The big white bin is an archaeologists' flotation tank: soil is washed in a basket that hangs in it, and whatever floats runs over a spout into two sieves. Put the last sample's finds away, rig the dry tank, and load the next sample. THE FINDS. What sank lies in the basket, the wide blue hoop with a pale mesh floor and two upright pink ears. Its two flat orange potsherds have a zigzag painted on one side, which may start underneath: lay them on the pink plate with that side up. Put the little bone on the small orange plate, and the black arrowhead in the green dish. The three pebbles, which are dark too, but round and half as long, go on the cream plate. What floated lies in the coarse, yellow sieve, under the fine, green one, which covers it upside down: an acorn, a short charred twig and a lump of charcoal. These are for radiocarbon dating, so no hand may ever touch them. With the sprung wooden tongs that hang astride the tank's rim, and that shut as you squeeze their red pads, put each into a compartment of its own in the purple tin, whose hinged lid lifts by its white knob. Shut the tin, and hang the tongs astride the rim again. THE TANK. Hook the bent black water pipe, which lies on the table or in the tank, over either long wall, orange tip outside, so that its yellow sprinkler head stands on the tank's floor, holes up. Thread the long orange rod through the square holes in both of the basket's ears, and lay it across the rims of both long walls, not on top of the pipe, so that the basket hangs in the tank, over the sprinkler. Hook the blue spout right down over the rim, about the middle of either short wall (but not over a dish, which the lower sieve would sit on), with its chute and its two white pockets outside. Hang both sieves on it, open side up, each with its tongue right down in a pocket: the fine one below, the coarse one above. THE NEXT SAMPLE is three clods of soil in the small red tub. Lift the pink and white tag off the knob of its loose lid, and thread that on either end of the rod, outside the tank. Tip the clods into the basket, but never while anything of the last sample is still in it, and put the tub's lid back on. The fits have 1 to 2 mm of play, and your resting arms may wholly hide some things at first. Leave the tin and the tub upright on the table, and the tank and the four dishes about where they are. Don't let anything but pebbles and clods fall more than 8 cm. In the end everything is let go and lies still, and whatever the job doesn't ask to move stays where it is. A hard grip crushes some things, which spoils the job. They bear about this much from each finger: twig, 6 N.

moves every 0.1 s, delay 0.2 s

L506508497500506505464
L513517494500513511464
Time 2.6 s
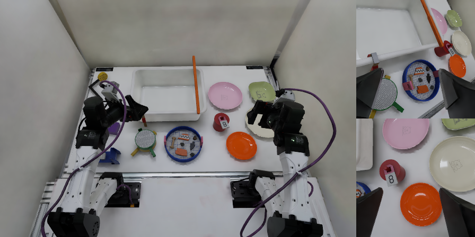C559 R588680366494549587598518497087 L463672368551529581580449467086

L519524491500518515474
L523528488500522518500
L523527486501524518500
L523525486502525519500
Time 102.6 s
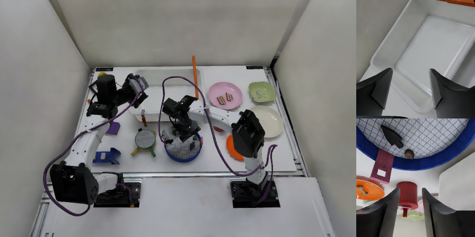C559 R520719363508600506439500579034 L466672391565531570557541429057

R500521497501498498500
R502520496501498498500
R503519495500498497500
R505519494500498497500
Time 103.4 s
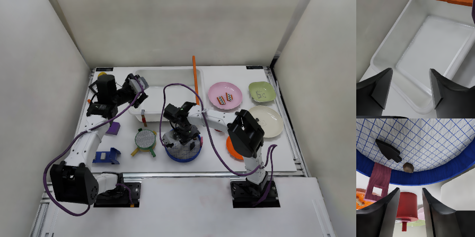C559 R520727363506600507439499579034 L466672391565531570557541429057

R505510494500498496500
R505509494500498496500
R505509494500498496500
R505508494500498496500
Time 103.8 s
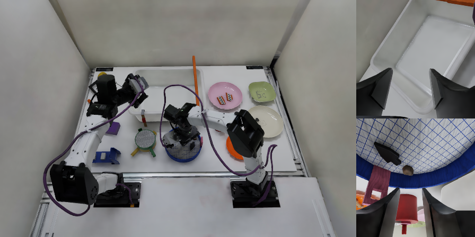C559 R520728363506600507439498579034 L466672391565531570557541429057

R505507494499498496500
R503505496
R502502499
R502500499
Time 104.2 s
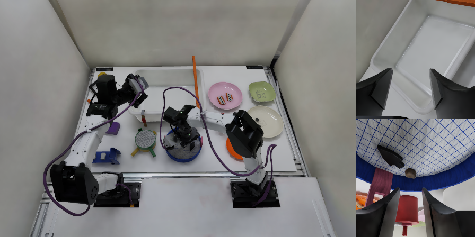C559 R520730362508599507438499578034 L466672391565531570557541429057

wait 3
R501507499
R502513499
R501516499
R499516501
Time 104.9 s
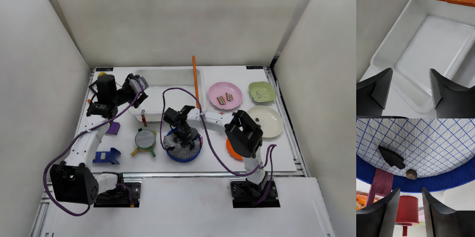C559 R521731362509599507437501578034 L466672391565531570557541429057

R496513503
R496511504502500503500
R496510505502500503500
R496511504
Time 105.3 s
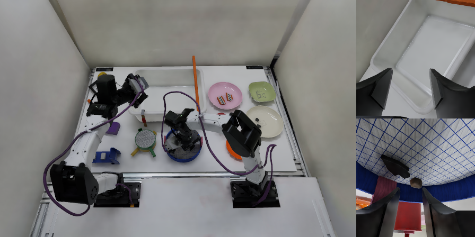C559 R523736361511599506437502578034 L466672391565531570557541429057

R496507505
R496507505
R497506504
R497505504
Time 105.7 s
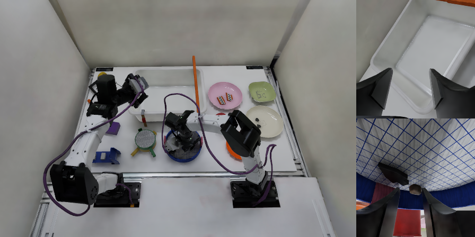C559 R522738361510599506437501578034 L466672391565531570557541429057

R498503503
R498502504
R498501503
R498501503
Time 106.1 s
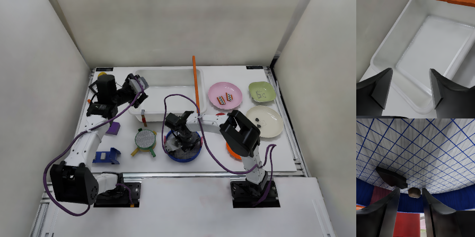C559 R522739361510599507437501578034 L466672391565531570557541429057

R499501503
R500501502
hold
R501501501499500500466
